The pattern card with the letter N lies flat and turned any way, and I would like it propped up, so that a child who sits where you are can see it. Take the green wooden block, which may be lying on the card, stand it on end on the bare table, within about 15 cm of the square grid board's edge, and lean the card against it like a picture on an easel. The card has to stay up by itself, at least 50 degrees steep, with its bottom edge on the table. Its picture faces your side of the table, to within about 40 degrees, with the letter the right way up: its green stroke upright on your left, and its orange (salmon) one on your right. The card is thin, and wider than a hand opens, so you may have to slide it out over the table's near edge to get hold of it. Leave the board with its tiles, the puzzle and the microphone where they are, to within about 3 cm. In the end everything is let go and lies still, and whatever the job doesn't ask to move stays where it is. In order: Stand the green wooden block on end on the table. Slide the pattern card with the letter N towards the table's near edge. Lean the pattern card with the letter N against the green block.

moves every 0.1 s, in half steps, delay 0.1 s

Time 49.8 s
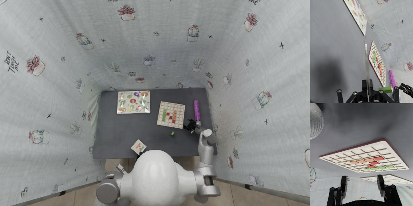C568 R560803334460575553429512431052e571772223 L473806280519525595547413513001e425735173

L544484520499530523500
L543486521499530523500
L543484521500530520500
L543484518499530516500
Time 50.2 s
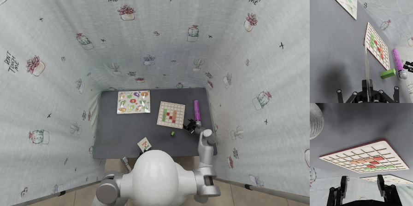C568 R560803334460575553429512431052e571772223 L481804284534532589563423503001e418736177

L542486517495532511500
L541488515490534507500
L538488514489534505500
L538488514488534504500
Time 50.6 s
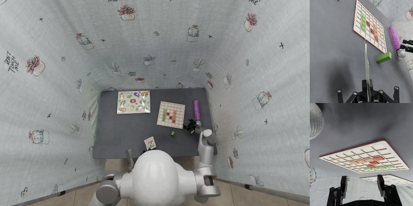C568 R560803334460575553429512431052e571772223 L490804286552542575568427494001e411739183

L538488514486534505500
L538486514488534507500
L536484516490534507500
L536486516490532507500
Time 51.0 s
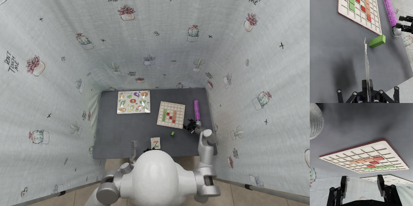C568 R560803334460575553429512431052e571772223 L498804287566553554569429485001e406745193

L539488516489532508500
L541486515491532509500
L539484519494532509500
L539486516493532510500
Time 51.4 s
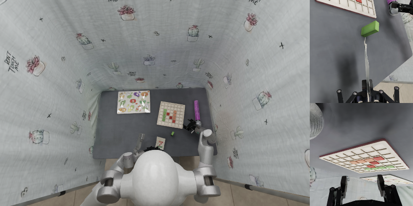C568 R560803334460575553429512431052e571772223 L505803288571563532570433475001e408756206

L537488520497532512500
L537490520501534512500
L533492521505534511500e504524604
L530494520509532509500e490508609
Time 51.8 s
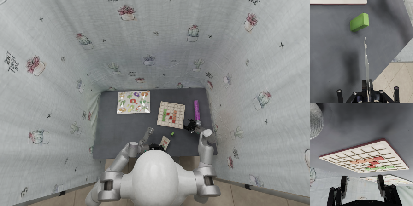C568 R560803334460574553429512431052e571772223 L512802290570570513568439460001e413765223

L524500520511534512500
L526500516510536510500
L530496518511536509500e497488604
L526498518511536509500e491474613
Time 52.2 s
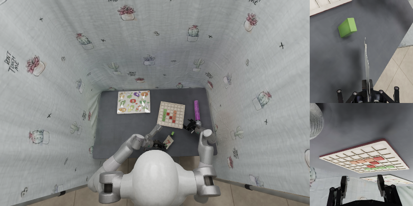C568 R560803334460574553429512431052e571772223 L517803293566575501560448439001e414764244

L521500519513536511500
L520502517513536511500
L525500517511536509500
L523500518511536509500
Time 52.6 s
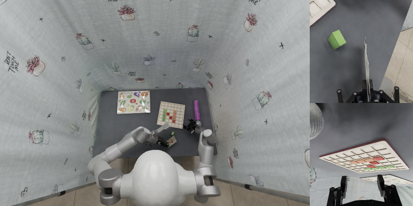C568 R560803334460574553429512431052e571772223 L521804297559580491545458421001e414757265

L523500515513538508500
L523502518513536508500e522424601
L518504521511532509500e524420594
L512506526511530509500
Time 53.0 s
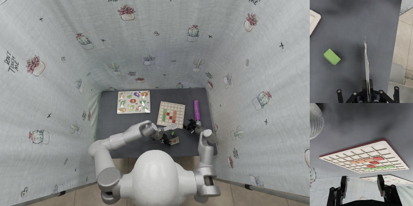C568 R560803334460574553429512431052e571772223 L526804300552584484525467409001e418746283

L506504515506518505500
L502506513501508502500
L501510512e505464524
L501510514501504502500e506462525
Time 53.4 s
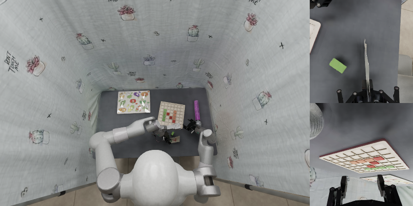C568 R560803334460574553429512431052e571772223 L528806303549585481518469407001e421738291

L496508515504504502500
L500504507
L499504506
L499506506e505476514
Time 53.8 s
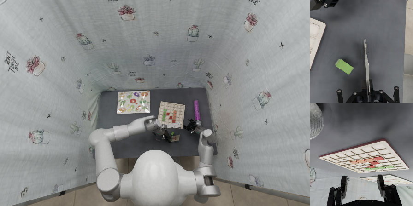C568 R560803334460574553429512431052e571772223 L527807306548586483517471406001e422733294

L498506507e506472515
L496504508
hold
L502500496
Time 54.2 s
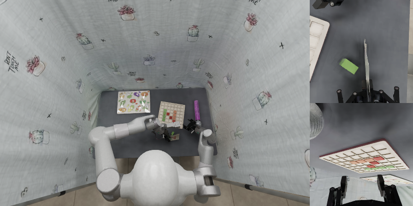C568 R560803334460574553429512431052e571772223 L527808307548586483517472406001e423731295

L500498497
L500498497
hold
hold
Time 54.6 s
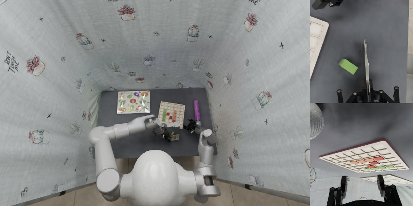C568 R560803334460574553429512431052e571772223 L527808307548586482517471406001e423730295

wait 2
L500502503
L499506506
L497506510
L497506510
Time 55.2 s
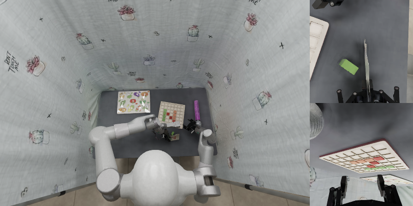C568 R560803334460574553429512431052e571772223 L527809308548586482517470406001e423730296

L499508508e506486508
L500508503e506486508
L498508504
L498508501
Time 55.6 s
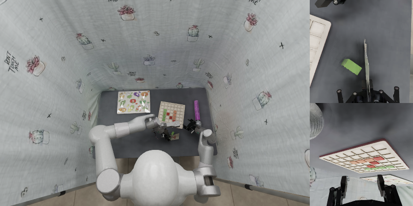C568 R560803334460574553429512431052e571772223 L527810309548586482517471406001e424728297

L500506500
L500504500
L500500500
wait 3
L500500500500500500524
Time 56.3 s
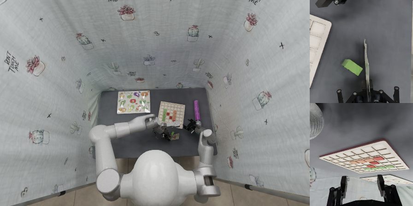C568 R560803334460574553429512431052e571772223 L527810309548586482517471406001e424728297

L500500500500500500524
L500500500500500500517
hold
hold
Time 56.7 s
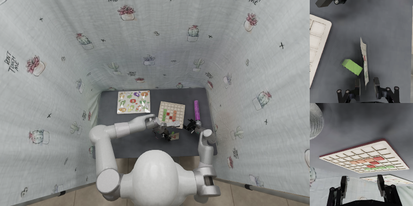C568 R560803334460574553429512431052e571772223 L527810309548586482517471406024e423728297

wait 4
L491482504500496500500
L482466506500494500500
L478446511500490500500
L477432512500488500500
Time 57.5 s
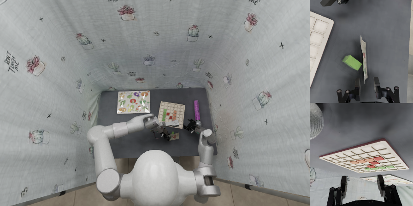C568 R560803334460574553429512431052e571772223 L524804309548586484521470407024e420727296

L479424513502488499500
L483422510502488499500
L489438508502492499500e477458502
L493456508502494499500e485452506
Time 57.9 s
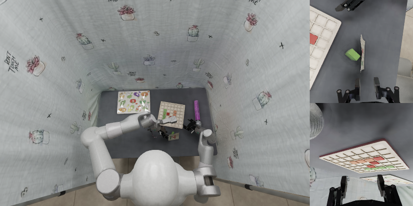C568 R560803334460574553429512431052e571772223 L521790311550585487528470409024e414723294

L493480508
L497494502
hold
hold
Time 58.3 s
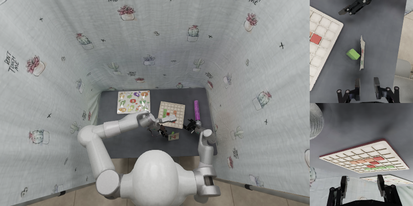C568 R560803334460574553429512431052e571772223 L520787312550586489530471409024e413719295

hold
hold
hold
hold
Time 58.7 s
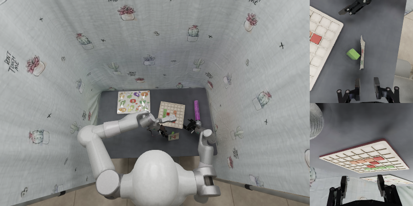C568 R560803334460574553429512431052e571772223 L520787312550586489530471409024e413718295

hold
hold
hold
hold
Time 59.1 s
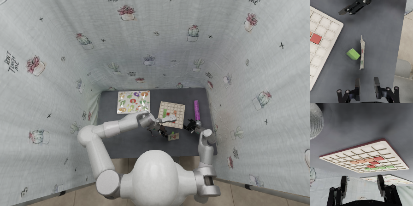C568 R560803334460574553429512431052e571772223 L520787312550586489530471409024e413718295

hold
hold
hold
hold
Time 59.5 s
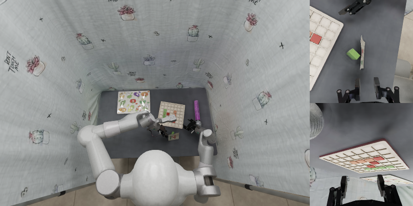C568 R560803334460575553429512431052e571772223 L520787312550586489530471409024e413718295

done
